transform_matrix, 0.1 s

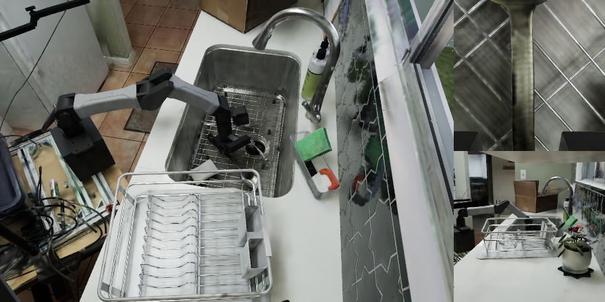R 465 -225 37, -4 -29 -95, -100 -2 5, 15. Camera 36 -862 1093, 34 48 -81, 82 -57 0
matrix: 0.038 -0.999 -0.039 0.465 -0.955 -0.025 -0.295 -0.225 0.293 0.048 -0.955 0.037; gripper: 0.015

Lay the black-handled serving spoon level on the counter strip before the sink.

matrix: 0.032 -0.999 -0.010 0.477 -0.952 -0.027 -0.306 -0.231 0.306 0.019 -0.952 0.041; gripper: 0.000
